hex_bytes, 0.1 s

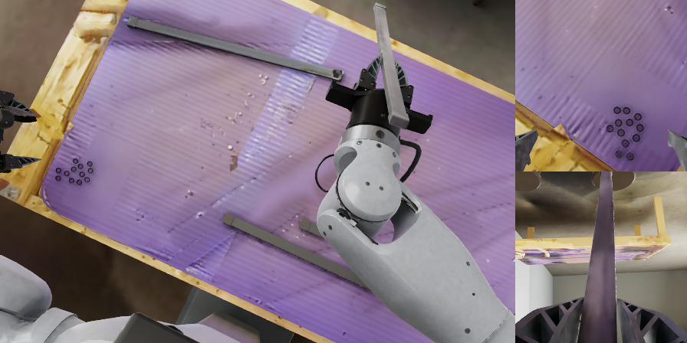R 183 812 309, 25 40 88, -95 -10 31, 20. L -409 1068 263, 48 87 9, 19 0 -98, 83. Camera 1247, 0 98 19, 100 0 0

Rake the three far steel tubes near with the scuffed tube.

8017F8804800800800FFF800800800800800800000
